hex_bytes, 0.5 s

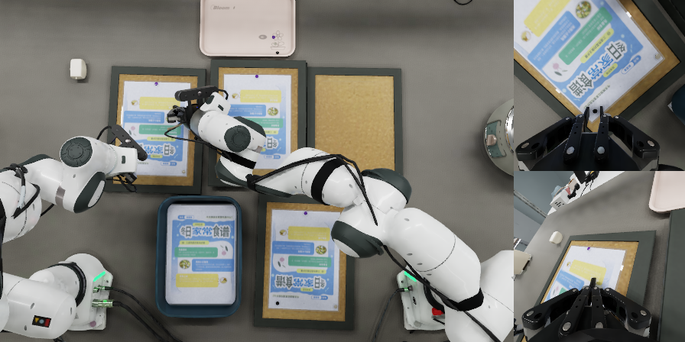R -248 1239 307, -59 71 39, 81 50 31, 1. L -397 1238 123, 0 100 0, 71 0 -70, 26. Camera 1267, 0 100 9, 100 0 0

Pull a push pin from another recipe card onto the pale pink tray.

7FD804800800800800FFF800800800800800800B40
